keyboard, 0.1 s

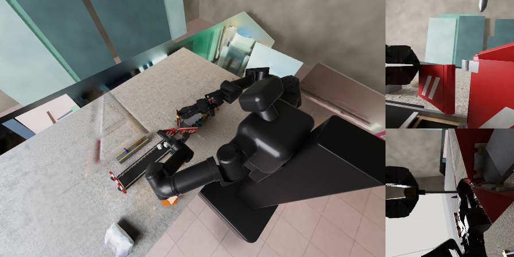R -82 743 551, -93 24 -27, 26 -11 -96, 21. L -243 910 525, -76 9 64, 11 99 0, 3. Camera 996, -1 85 52, 100 1 0

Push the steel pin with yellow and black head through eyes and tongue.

R> a2 f6 s1 i1 x21 L> x3
